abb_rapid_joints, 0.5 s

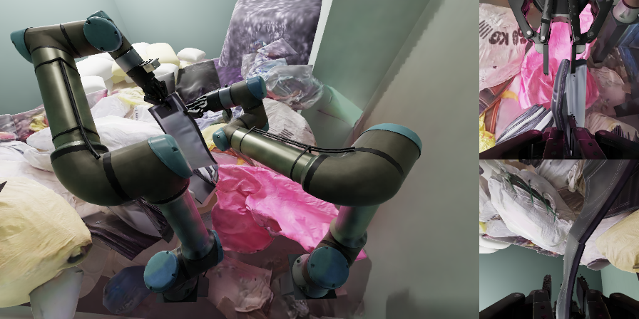R joints -49 -103 -93 -11 123 -15, 530 210 579, 19 90 -39, -98 21 0, 31. L joints -64 -105 -51 -130 71 -48, 541 292 589, -9 -40 -91, -98 21 0, 6. Camera -98 -1 1016, 63 1 -77, -2 -100 -3
T_ROB_R: MoveAbsJ [-48.6,-103.0,-93.1,-11.4,122.8,-14.8], vmax, fine, tool0;
T_ROB_R: g_MoveTo 31.3;
T_ROB_L: MoveAbsJ [-63.9,-104.9,-50.7,-130.2,70.7,-48.2], vmax, fine, tool0;
T_ROB_L: g_MoveTo 6.2;

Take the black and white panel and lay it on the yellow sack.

T_ROB_R: MoveAbsJ [-53.5,-99.1,-89.9,-24.0,129.8,-22.0], vmax, fine, tool0;
T_ROB_R: g_MoveTo 30.8;
T_ROB_L: MoveAbsJ [-60.9,-96.4,-56.3,-115.1,74.7,-59.4], vmax, fine, tool0;
T_ROB_L: g_MoveTo 0.0;
